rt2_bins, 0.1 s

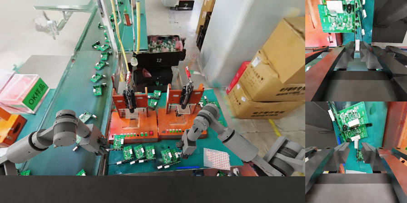R 361 -161 38, -2 6 -100, 100 -3 -2, 29. L 347 252 122, 0 -11 -99, -100 -4 1, 11. Base. Camera 106 0 885, 59 1 -81, 0 -100 -1

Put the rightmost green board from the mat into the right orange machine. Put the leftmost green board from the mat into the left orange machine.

0 128 129 118 128 126 129 148 128 128 128 128 128 128 255 128 128 128
